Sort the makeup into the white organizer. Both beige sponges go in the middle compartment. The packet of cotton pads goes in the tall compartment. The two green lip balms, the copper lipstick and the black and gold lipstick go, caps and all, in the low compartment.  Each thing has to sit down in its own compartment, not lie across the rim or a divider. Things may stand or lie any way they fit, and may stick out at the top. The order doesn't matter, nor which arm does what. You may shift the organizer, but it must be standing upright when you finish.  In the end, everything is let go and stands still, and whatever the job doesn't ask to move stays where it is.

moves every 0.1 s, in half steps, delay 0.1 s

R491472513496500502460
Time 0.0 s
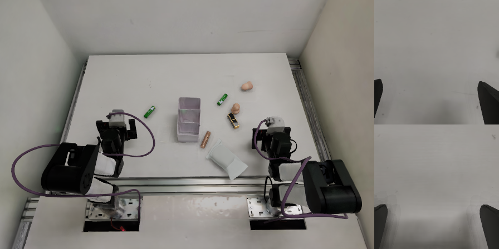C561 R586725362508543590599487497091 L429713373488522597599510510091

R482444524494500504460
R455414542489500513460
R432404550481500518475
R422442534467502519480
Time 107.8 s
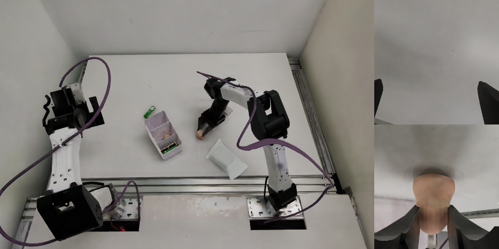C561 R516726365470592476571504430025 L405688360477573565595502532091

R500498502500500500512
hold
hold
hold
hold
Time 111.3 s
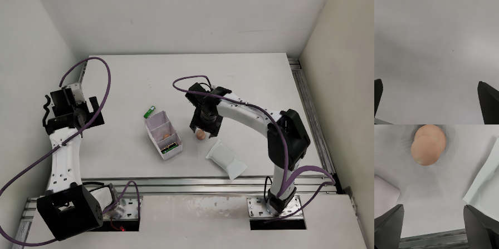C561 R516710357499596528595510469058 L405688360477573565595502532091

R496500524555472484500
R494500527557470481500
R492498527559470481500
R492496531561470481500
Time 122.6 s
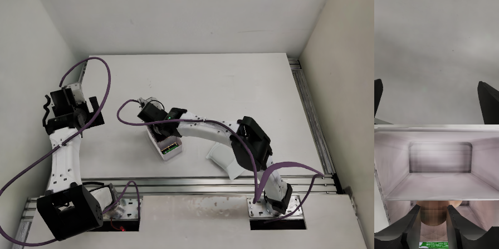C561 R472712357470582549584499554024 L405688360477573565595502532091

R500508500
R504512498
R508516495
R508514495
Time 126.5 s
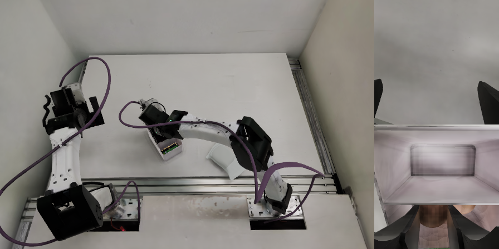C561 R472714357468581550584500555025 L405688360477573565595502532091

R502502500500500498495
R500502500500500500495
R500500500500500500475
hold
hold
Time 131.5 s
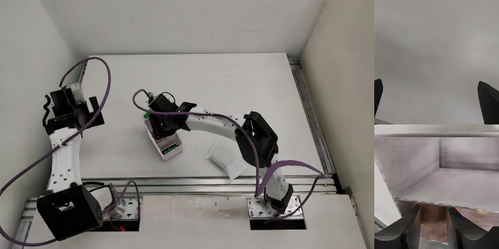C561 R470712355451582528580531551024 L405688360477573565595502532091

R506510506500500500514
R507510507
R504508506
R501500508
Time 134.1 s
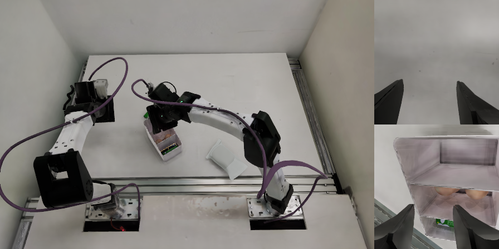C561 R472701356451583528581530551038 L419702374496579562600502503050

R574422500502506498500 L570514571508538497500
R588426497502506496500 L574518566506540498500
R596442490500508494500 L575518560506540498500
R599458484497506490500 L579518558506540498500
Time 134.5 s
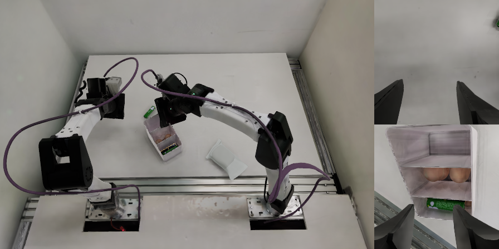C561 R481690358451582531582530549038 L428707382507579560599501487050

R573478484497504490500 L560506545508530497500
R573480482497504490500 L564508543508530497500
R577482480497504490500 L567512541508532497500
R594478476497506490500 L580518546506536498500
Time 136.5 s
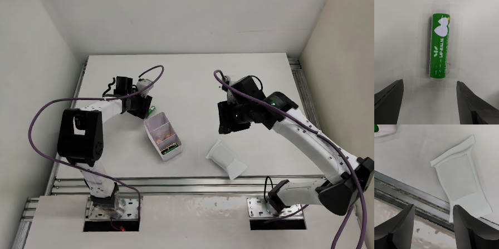C561 R534679344464585539591522535038 L452720393532579553586499449050

R534524475493502493500 L508498503
R528518480496502494500 L502496502
R527516482496502494500
R521514484496502494500
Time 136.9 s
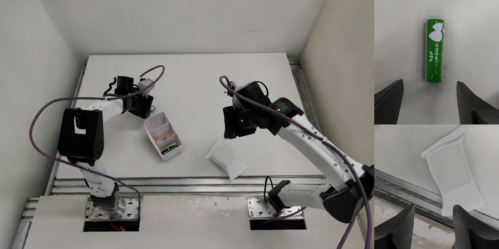C561 R538681341466586539592521534038 L453720393534578552585499447050

R517516489494502494500
R515522489494502494500
R515526489494502494500
R509520491496500496500
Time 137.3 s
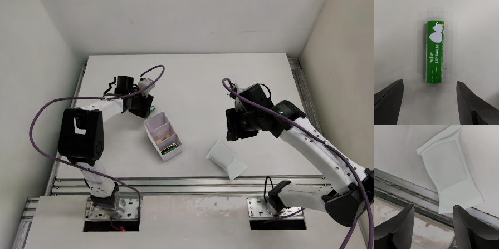C561 R540683340467586538592520533038 L453720393534578553585499447050

R504510496
hold
hold
hold
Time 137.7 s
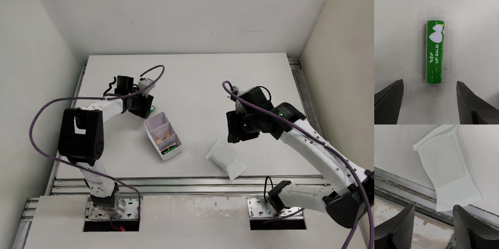C561 R541685339468587538592520533038 L453720393534578553585499447050

R502504500
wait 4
L502516502
L506528504
L508534503500502500500
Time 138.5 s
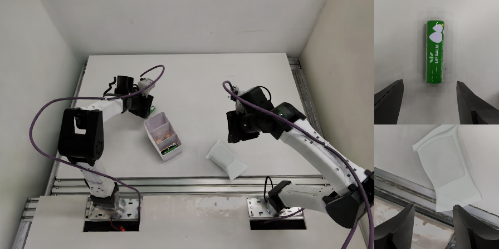C561 R541685339468587538592520533038 L453720394534578553585499447050

L508538501
L508536499
L508534495
L507538491
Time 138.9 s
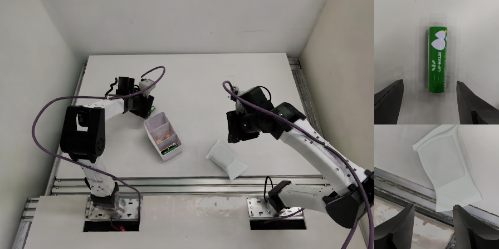C561 R541685339468587538592520533038 L453723395534578553585499447050

L507538487
L505538488
L505538488
L505534486
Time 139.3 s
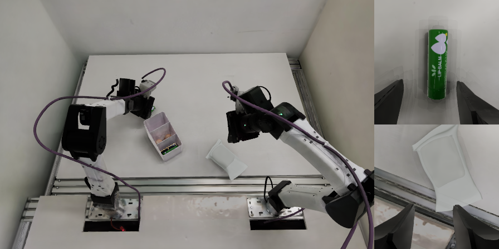C561 R541685339468587537592520533038 L454725396534577554585499447050

L505530486496502500490
L505524486496502500490
L505522486496502500481
L505520486496502500487
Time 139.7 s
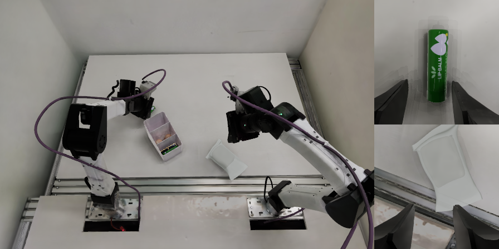C561 R541685339468587537592520533038 L454727396534577554585499447039

L505522486496502500491
L505520486
L503514490
L502506496
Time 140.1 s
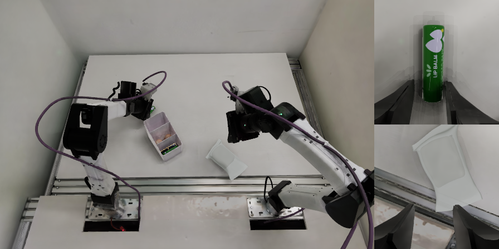C561 R541685339468587537592520533038 L454729394534578552584499446028

L500498500502500500471
L500498502502500500471
L500498500500500500481
L500498498500500500481
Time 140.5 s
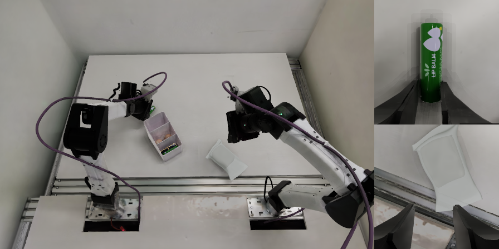C561 R541685339468587537592520533038 L454730394534578552584499446020

L500498498500500500481
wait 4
L500474502
L500450506
L511404509500504500490
L521358514
L541322509506510500490
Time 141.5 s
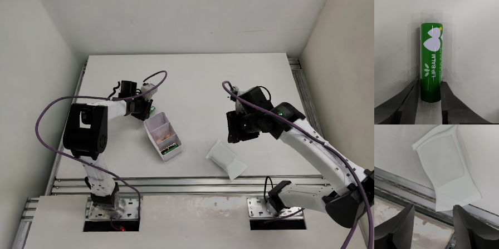C561 R541685339468587537592520533038 L455727394534580550584498446020

L534356503506508500490
L540370479500510500490
L548392452494512502490
L563384437492516505490
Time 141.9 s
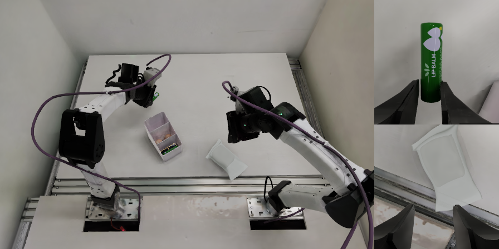C561 R541685339468587537592520533038 L462706396538577551581500441020

L580372421498522504490
L583368413500524504490
L565394415500518506490
L550422418497514508490
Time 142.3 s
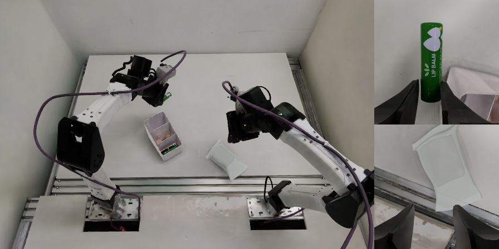C561 R541685339468587537592520533038 L477691385545578543570499429020

L538442423495510510490
L522454444497506508490
L520454444499506508490
L519454438501506508490
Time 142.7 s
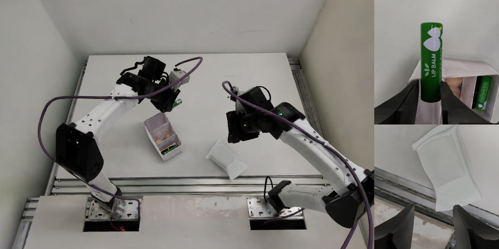C561 R541685339468587537592520533038 L486686373546581535562499421020

L526450428501510508490
L523452440502506506490
L511462437499506512490
L501476434493504517490
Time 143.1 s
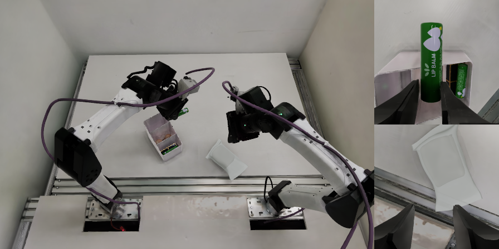C561 R541685339468587537592520533038 L492684363546584528554499416020

L495482436493502519490
L481494437490498523490
L466502449488494527490
L461502461490490525490
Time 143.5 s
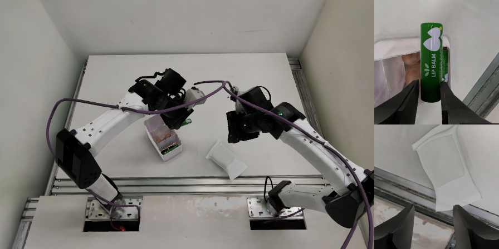C561 R541685339468587537592520533038 L493685352540589520549498413020

L458508471490490525490
L460510481492488523490
L461514485492488521490
L463516489491488519490
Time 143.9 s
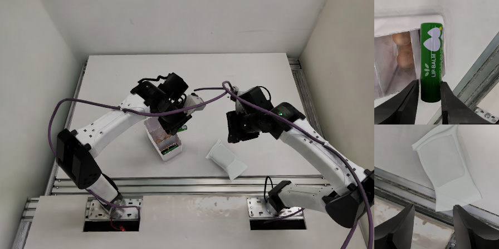C561 R541685339468587537592520533038 L490687348532593516550498413020

L467518491491490519490
L467522491491490519490
L467524491491490519490
L467526491489490519490
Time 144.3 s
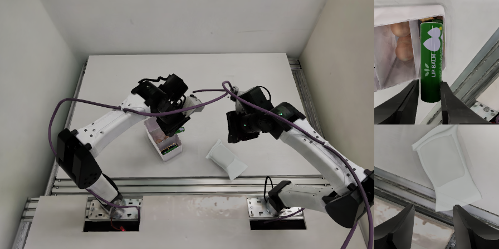C561 R541685339468587537592520533038 L488688347528595515551498414020

L469524490491490519490
L473518494493492517490
L476514496495492514490
L478508498495492512490
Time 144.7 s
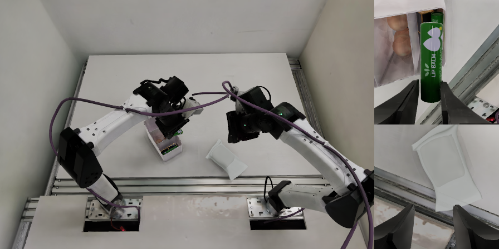C561 R541685339468587537592520533038 L486690346524596513552498415020

L480508498495492510490
L480508498495492510490
L480508498497492510490
L482506499497494508490
L488502501498496506490
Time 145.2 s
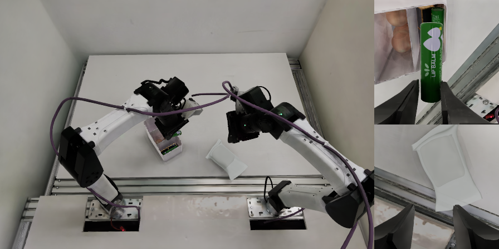C561 R541685339468587537592520533038 L485691345521597512553499415020

L492502501
L496500502
hold
L500496502
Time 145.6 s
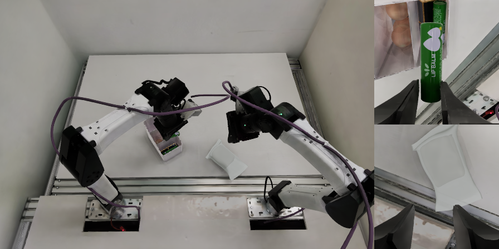C561 R541685339468587537592520533038 L483692345518598511554499416020

L502496502
L502496502
L502496502
L502496502
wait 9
L498518500498496502490
L494540498496494504490
L494568496496494506490
L494588496496496506490
L496588498498496504490
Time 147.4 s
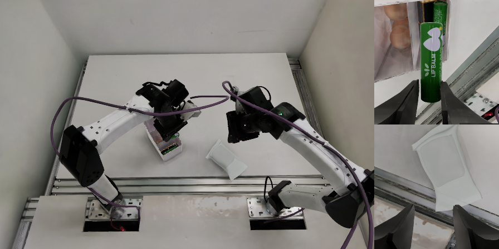C561 R541685339468587537592520533038 L483696345517598510555499417020

L502562506
L505554508
L505550508
L500554504
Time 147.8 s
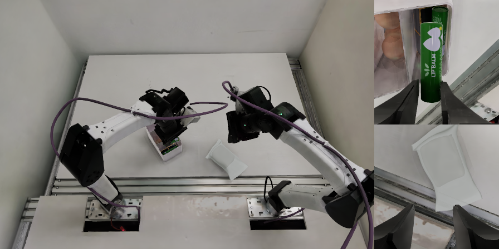C561 R541685339468587537592520533038 L483703344517598510556499417020

L498550500
L498546500
L496542500
L496542498
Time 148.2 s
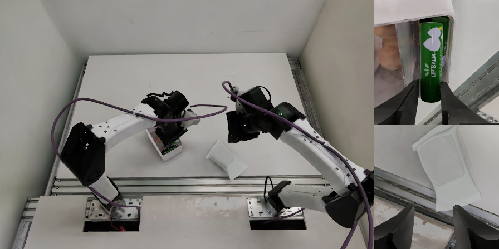C561 R541685339468587537592520533038 L483708345518598511556499417020

L494542498
L494540498
L494534498
L494528496
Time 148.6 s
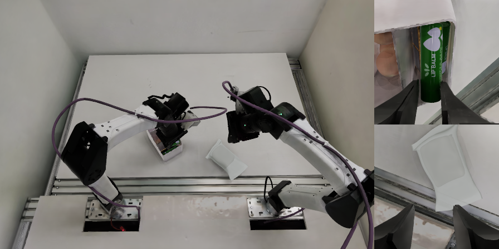C561 R541685339468587537592520533038 L483711345518598511556499417020

L494524496
L494524496
L494524496
L494524496
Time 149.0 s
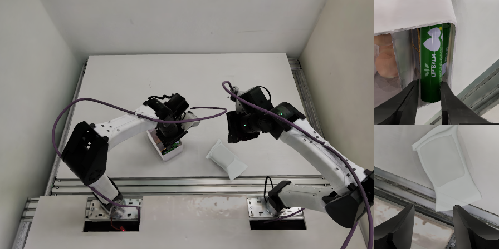C561 R541685339468587537592520533038 L483711345518598511556499417020

L494520496
L496512498
L498504500
hold
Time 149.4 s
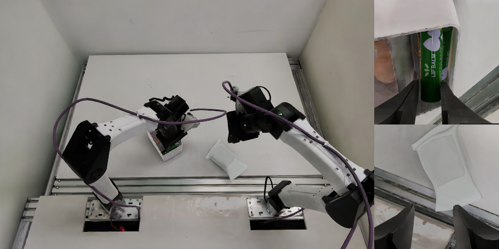C561 R541685339468587537592520533038 L483714345516598511557499418020

hold
L498500496
L498500496
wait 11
L498500498498500502514
L498500498498500502508
L498500498498500500507
hold
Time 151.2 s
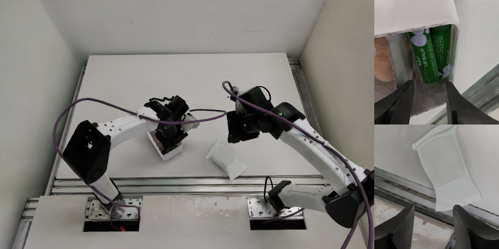C561 R541685339468587537592520533038 L482714344515598510557499418029

L504500504
L504500506
L504500506
L504500506
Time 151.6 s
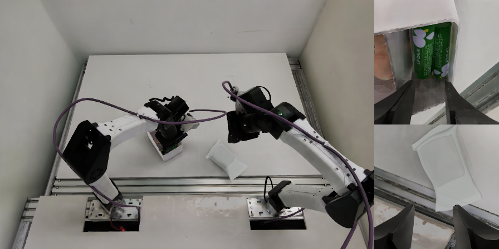C561 R541685339468587537592520533038 L482714344515598509557499418027

L504500504
L506500504
L506498504
L504498504
L504498502
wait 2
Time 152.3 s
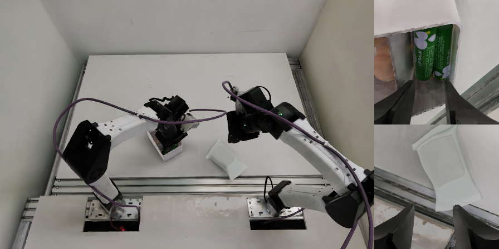C561 R541685339468587537592520533038 L482714345516598510557499418027

hold
R517498509502504496500 L502476500
R535496517502506494500 L502454500
R561492529505508490500 L504436500500508494500
R577488534507510485500 L506422500499516488500
R575486532507506485500 L502426494499520486500
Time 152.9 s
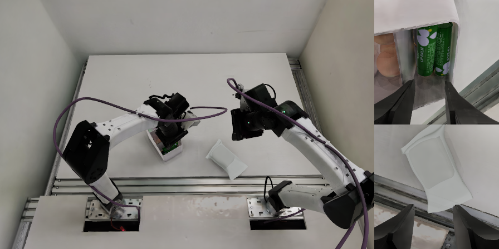C561 R547685342472588539594518528038 L483710345517598510556499417027

R577480532509504485500 L501434492499522484540
R579476536511504485500 L507436491500524480540
R581478538511504483500 L513442491500524480540
R579482538509504483500 L521448492500526478525
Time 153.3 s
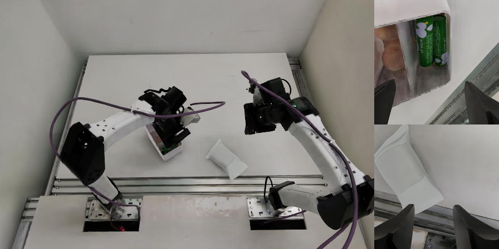C561 R559684347480588543597511521038 L484704346523597506550494414067

R577488536509504483500 L530454494500526478520
R556494528507502485500 L546462494502534472510
R536498519507498489500 L560468497501540466500
R517502515507496491500 L572476498501546460500
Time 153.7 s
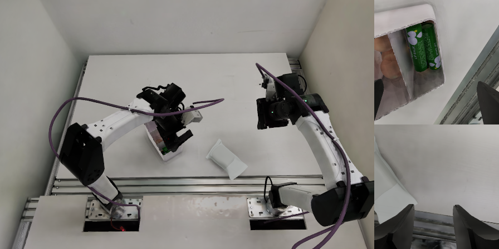C561 R570684351488588545599505517038 L487702345532595502539488409089

R509510513507498491500 L585480503500548456500
R507510511506500494500 L591486505500550454500
R507506509506500494500 L593490505500550454500
R507498509506500496500 L593488505500552452500
